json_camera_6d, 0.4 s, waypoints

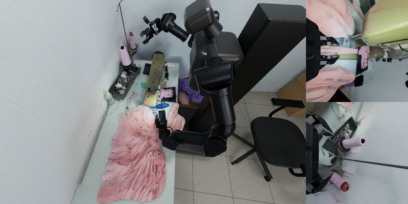R -112 -555 1165, -79 48 37, -25 -81 52, 107. L 56 115 1039, -4 -42 91, 100 -4 3, 32. Camera 955, 0 -54 -84
{"right": {"position": [-0.112, -0.555, 1.165], "rotation": [-0.553, -0.323, -0.768, -0.251, -0.814, 0.523], "gripper": 0.107}, "left": {"position": [0.056, 0.115, 1.039], "rotation": [-0.022, -0.906, -0.423, 0.999, -0.038, 0.030], "gripper": 0.032}}

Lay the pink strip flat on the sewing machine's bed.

{"right": {"position": [-0.112, -0.555, 1.165], "rotation": [-0.553, -0.323, -0.768, -0.251, -0.814, 0.523], "gripper": 0.107}, "left": {"position": [0.056, 0.115, 1.039], "rotation": [-0.027, -0.902, -0.431, 0.999, -0.041, 0.023], "gripper": 0.050}}
